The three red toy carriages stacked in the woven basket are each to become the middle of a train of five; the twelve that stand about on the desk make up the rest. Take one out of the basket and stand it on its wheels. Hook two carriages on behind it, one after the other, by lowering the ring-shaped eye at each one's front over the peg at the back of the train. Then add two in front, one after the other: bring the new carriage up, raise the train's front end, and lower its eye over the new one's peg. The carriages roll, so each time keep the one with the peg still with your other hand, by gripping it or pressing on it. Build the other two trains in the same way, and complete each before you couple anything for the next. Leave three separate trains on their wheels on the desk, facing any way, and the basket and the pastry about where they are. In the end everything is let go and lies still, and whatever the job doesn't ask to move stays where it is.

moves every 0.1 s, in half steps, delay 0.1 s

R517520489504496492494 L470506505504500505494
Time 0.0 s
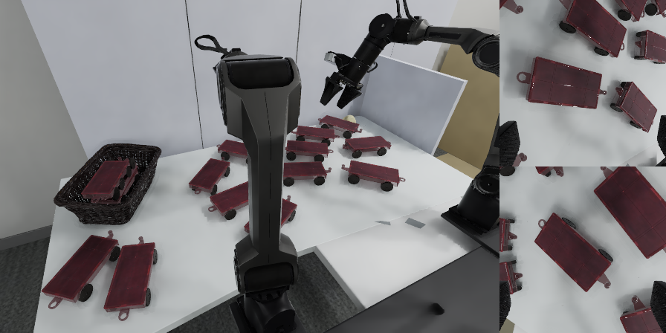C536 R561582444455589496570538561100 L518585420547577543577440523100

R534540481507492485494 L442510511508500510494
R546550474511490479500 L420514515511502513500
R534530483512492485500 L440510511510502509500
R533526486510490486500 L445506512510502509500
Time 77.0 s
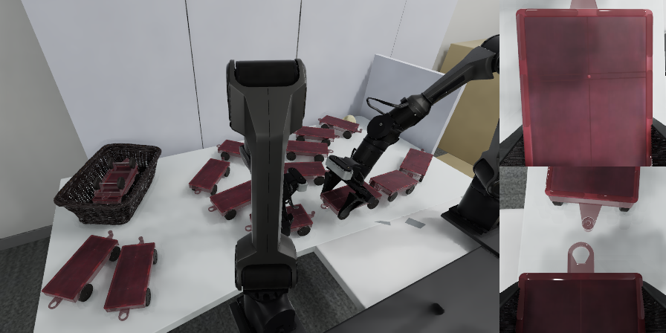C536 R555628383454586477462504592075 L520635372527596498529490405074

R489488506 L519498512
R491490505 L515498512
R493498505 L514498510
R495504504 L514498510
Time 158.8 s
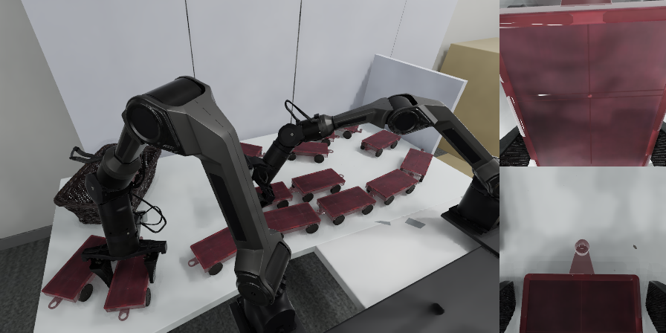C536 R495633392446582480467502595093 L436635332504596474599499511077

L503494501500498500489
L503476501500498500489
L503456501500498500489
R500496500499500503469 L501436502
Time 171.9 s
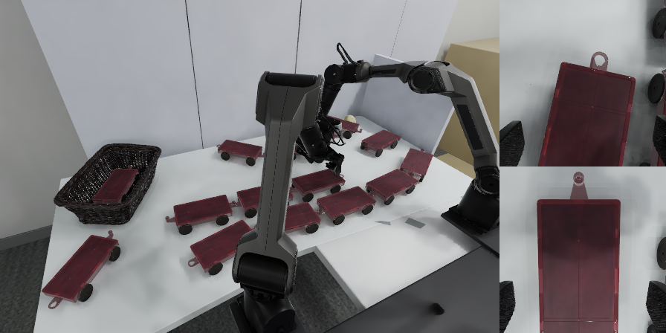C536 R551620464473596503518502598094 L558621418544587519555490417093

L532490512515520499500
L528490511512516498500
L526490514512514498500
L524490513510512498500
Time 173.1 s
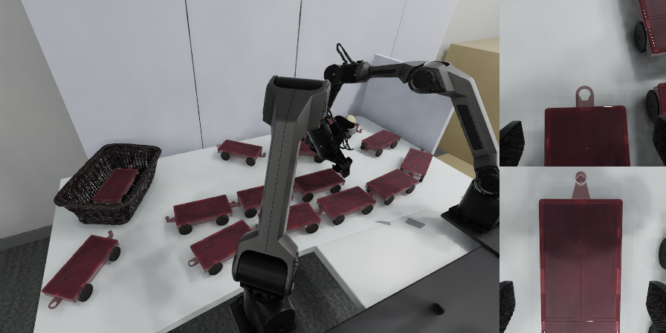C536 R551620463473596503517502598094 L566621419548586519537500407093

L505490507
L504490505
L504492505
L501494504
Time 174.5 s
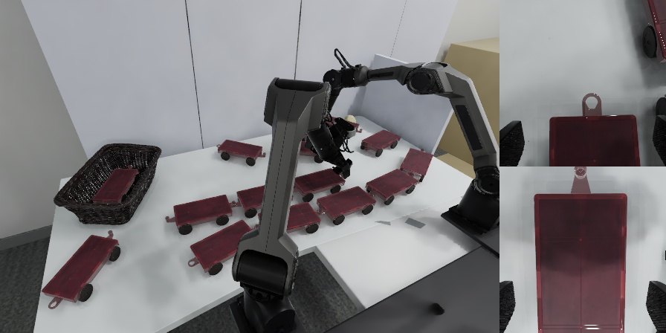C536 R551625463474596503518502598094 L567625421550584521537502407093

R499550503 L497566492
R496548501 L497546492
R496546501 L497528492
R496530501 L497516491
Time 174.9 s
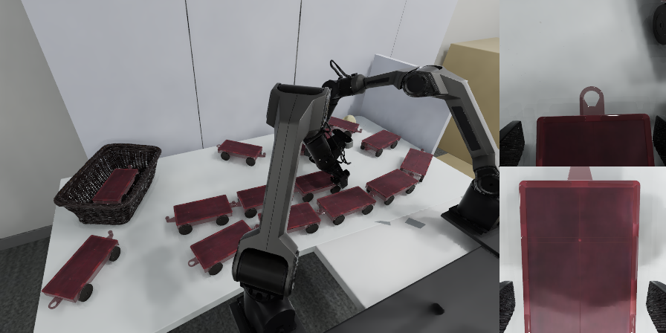C536 R552633463474597503518502598094 L568633421550584521537501407093

R498516501 L497512491
R498506501 L497514491
L497514491
R498500501499500503468 L497510492
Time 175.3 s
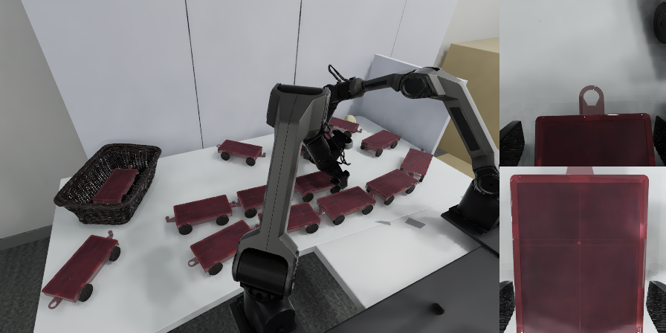C536 R551635463474597503518501598094 L567633421549584521537501407093

R498498501499500503468 L498508494
R500498500501500502482 L499502498
R500496500501500502489
R500476500501500502489
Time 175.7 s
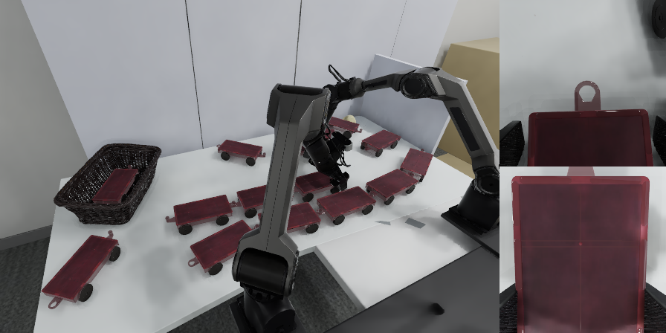C536 R551635463474596503517502599074 L567634420549585520537501407093

R503458501500500500489
R513442495500496500490 L500500500499500503469
R523430494501492502490 L500500500499500503469
R541442489503482503490 L500498500500500500483
R557464481503476501490 L501498502500500500488
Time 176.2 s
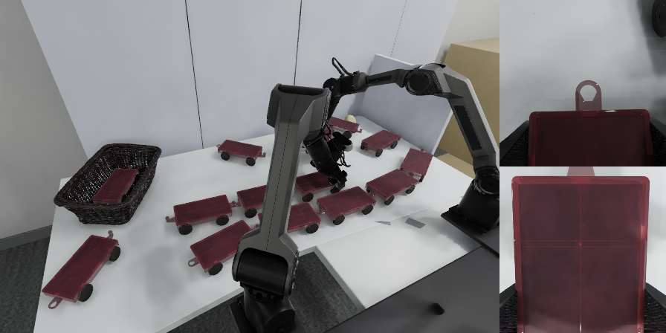C536 R553629462474597502514502599074 L567635420549585520537501407075

R566482476500472500490 L499498503500502500488
R565488474501472502490 L501498502500500500488
R561486475503472503490
R559486476504472505490
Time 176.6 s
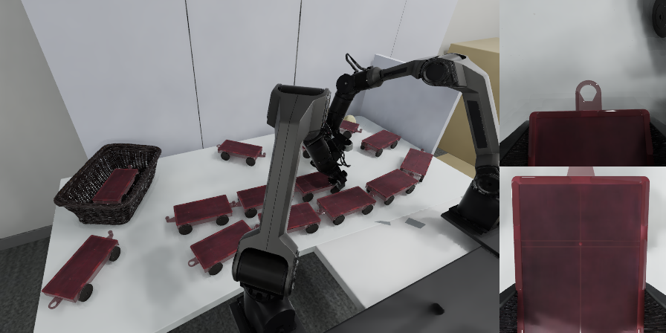C536 R564627457475597496498504600074 L567635420549585520537501407075

R557486477503472503490
R559486474503472503490
R561486473503472503490
R560488471503472503490
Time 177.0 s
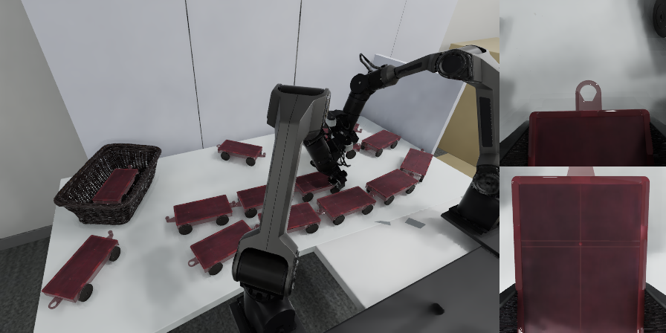C536 R575626451476597492482504598074 L567635420548585520537501407075

R559488470503472503490
R558490468503472503490
R558490466503472503490
R558490466503472503490
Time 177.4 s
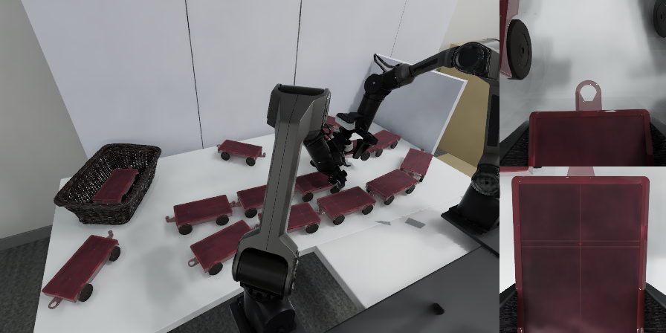C536 R585626446477597488466504594074 L567635420548585520537501407075

R556492467503474503490
R552494468503474501490
R535494479503482501490
R524506485501488502490
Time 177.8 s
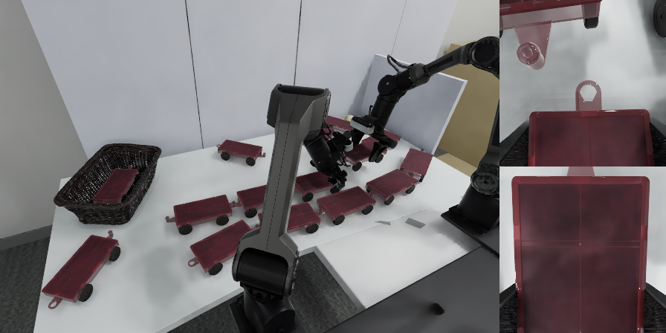C536 R594625440478596485453503588074 L567635420548585520537501407075

R519516489501492502490
R518518491501494502490
R509518495
R504516499
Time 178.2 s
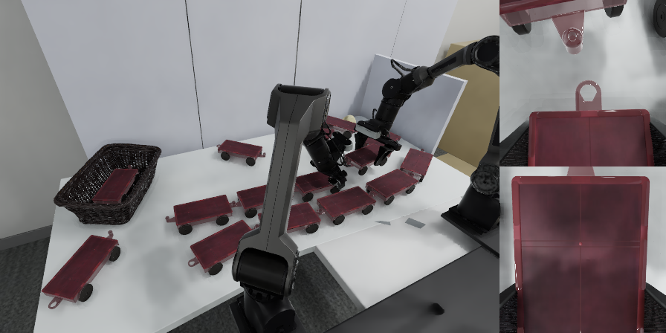C536 R597628438478596485448502585074 L567635420548585520537501407075

R502518499
R501518497
R503520497
R503520497
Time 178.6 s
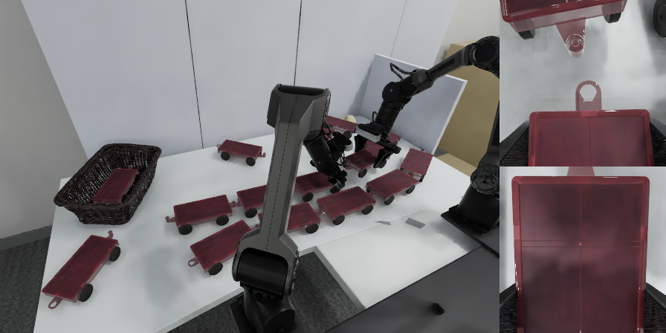C536 R597630438478596485448501585074 L567635420548585520537501407075

R503518497
R501512497
R501506497
R501502497
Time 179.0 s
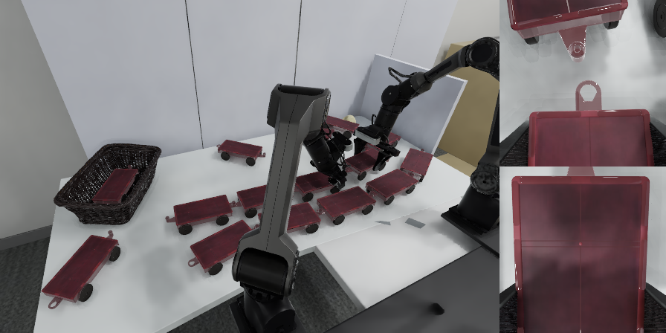C536 R597633438478596486448501585074 L567635420548585520537501407075

R503502497
R503502497
hold
hold
hold
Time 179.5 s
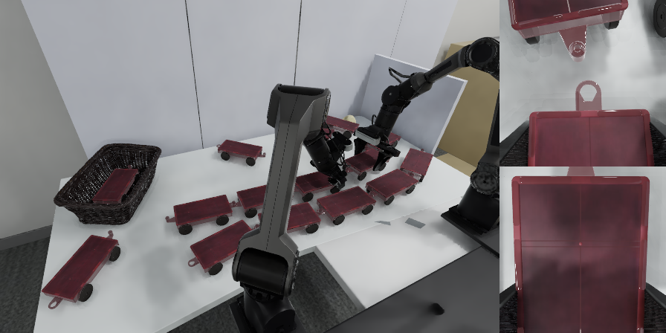C536 R597633438478596485448501585074 L567635420548585520537501407075

hold
R502504499 L500486500
R503510497 L500472500
R503512497 L500460500
R504514499 L501452497
R503508501 L502458499
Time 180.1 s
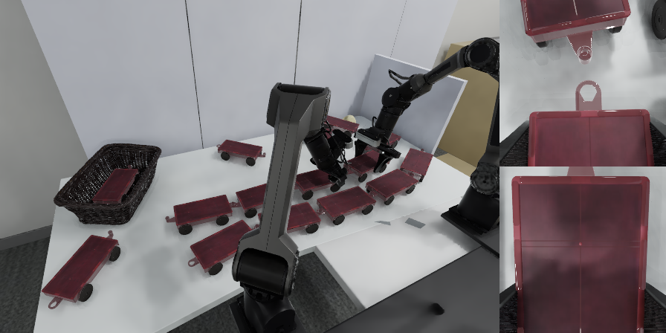C536 R598634437478596484448502585074 L567632421548586520537501407075

R501504502 L501468497
L501480497
L501486497
R492500496 L502490499
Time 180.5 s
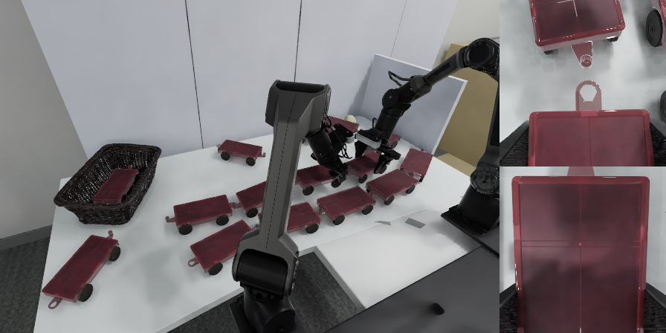C536 R598635437478596484448502585074 L567628421548586520537501407075

R484498491 L502490499
R485498493 L502490499
R482498492 L502492499
R482498492 L502494499
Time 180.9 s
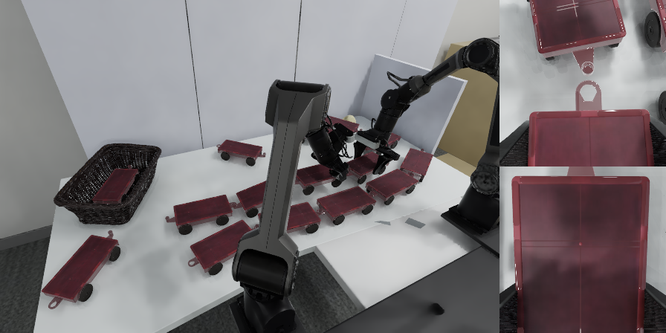C536 R597635437478596484447502585074 L567628420548585520537501407075

R482498492
R482498492 L500502500
R482498492 L500506500
R484498491 L500508500
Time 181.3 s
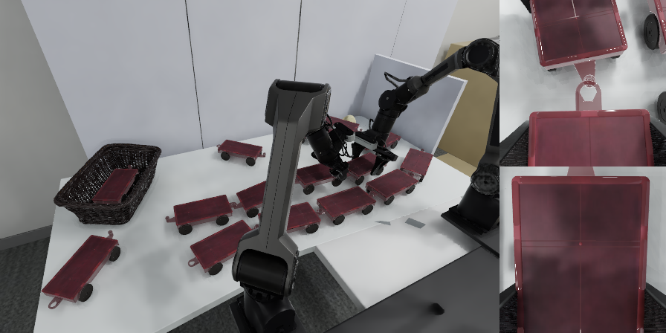C536 R595635435478596485447502585074 L567627420548585520537501407075

R489498493 L500510500
R492498496 L500512500
R496498500 L500512500
R496498500 L501512497
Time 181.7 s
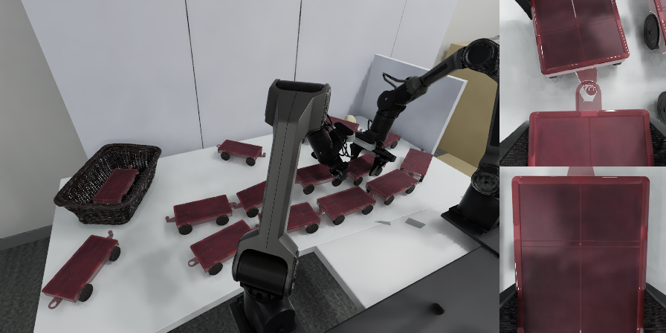C536 R593635435478596484447502585074 L567627420548585520537501407075

R496498500 L501512497
R496498500 L501512497
L499512498
L499512498
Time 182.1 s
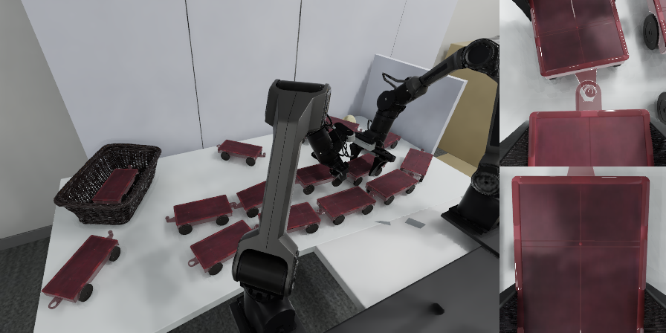C536 R593635434478596485448502585074 L567627420548585520537501407075

L499508498
L499506498
L499504498
hold
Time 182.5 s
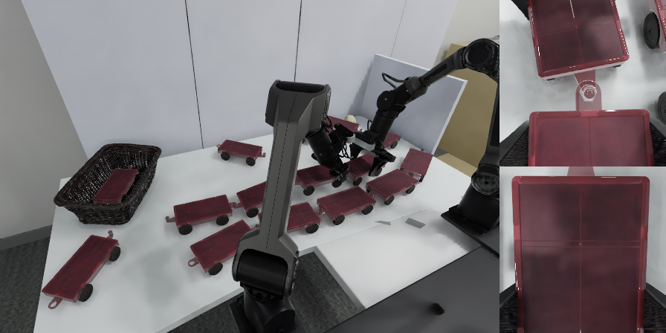C536 R593635434478596485448502585074 L567628420549585520537500407075

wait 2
L502504499
L504506499
L504508499
L502508499
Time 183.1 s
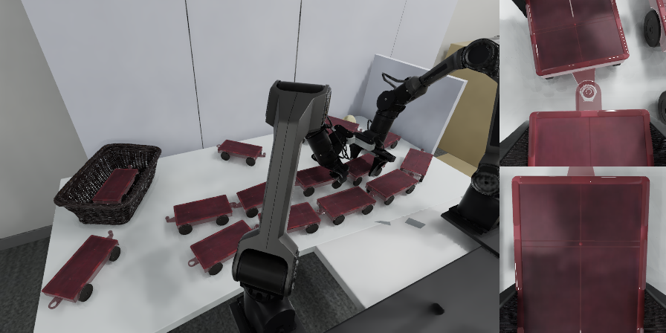C536 R593635434478596485448502585074 L567629420548585520537500407075

L500510500
L500508500
L500510500
L500510500
